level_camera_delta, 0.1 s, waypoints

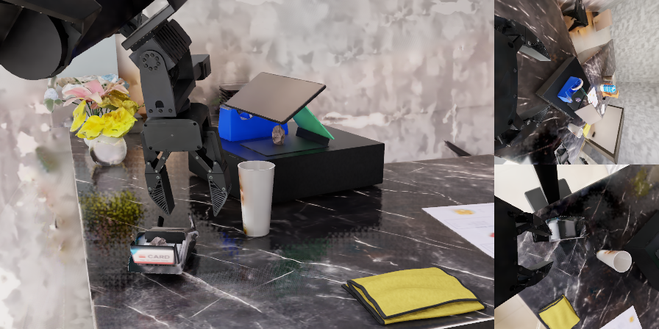R -80 297 854, 11 97 23, 97 -6 -22, 67. L -177 142 1548, 76 58 -28, -32 -2 -95, 103. Camera 416, 0 26 97, 100 1 0

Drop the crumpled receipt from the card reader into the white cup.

R480502500495492504496
